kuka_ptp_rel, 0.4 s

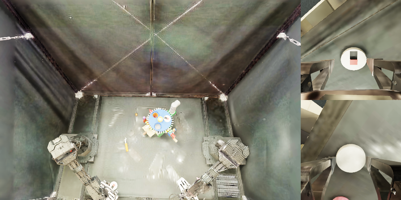R joints 45 13 30 0 47 10, -249 -232 15, 0 0 -100, 81 59 -1, 49. L joints -54 11 28 12 53 63, -247 232 30, 13 -11 -99, 56 83 -2, 57. Camera -223 0 1250, 44 0 -90, 2 -100 1

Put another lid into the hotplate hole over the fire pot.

R: GRIP(6.4)
L: PTP_REL {A1 0.26, A2 0.72, A3 0.24, A4 -0.18, A5 -0.80, A6 0.38}
L: GRIP(57.4)
